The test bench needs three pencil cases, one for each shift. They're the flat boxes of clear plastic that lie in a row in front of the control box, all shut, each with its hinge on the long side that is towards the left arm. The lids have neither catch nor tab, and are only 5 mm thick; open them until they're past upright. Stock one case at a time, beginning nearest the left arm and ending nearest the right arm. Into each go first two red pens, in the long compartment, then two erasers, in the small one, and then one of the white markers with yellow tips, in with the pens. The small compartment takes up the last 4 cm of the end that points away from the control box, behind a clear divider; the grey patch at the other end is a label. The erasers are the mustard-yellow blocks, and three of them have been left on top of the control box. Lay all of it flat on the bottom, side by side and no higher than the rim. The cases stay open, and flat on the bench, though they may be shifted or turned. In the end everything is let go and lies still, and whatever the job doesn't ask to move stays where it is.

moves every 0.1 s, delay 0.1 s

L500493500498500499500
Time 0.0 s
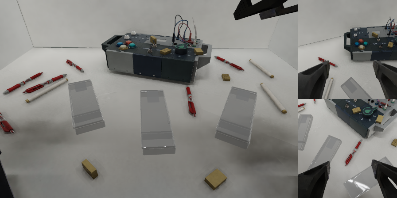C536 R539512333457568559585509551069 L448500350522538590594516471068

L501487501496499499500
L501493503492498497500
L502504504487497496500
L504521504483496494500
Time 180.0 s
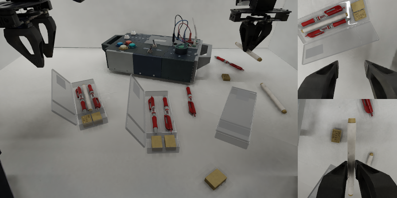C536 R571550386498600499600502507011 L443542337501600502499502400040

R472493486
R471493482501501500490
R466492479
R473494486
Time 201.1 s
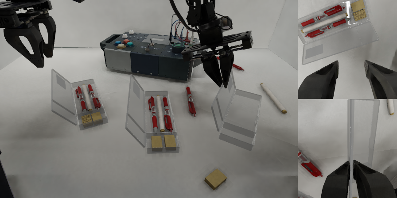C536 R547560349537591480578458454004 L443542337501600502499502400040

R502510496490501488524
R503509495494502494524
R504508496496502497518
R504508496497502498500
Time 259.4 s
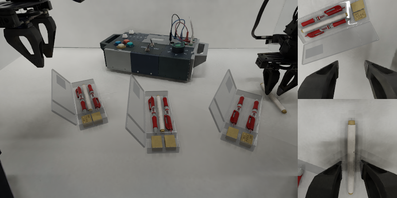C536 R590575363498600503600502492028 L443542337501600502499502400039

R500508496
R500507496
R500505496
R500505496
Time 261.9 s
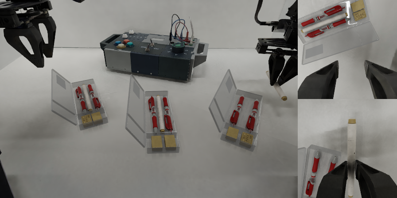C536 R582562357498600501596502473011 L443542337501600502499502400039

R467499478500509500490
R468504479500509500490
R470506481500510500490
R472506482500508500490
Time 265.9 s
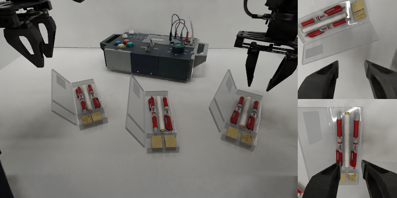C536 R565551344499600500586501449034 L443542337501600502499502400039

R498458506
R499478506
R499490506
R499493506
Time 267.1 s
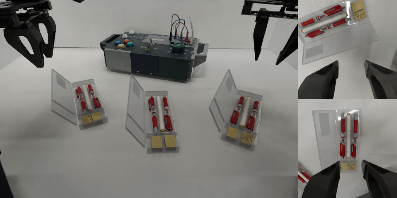C536 R564540345499600502586502449034 L443542337501600502499502400039

hold
hold
hold
hold
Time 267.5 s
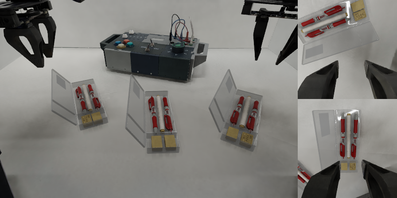C536 R564540345499600502586502449034 L443542337501600502499502400039

hold
hold
hold
hold
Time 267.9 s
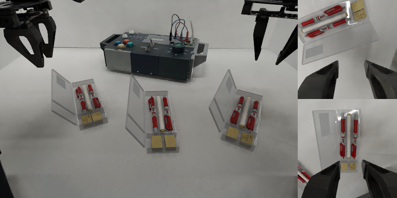C536 R564540345499600502586502449034 L443542337501600502499502400039

hold
hold
hold
hold
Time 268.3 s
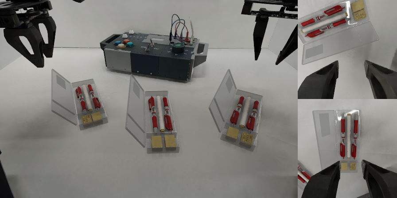C536 R564540345499600502586502449034 L443542337501600502499502400039

done
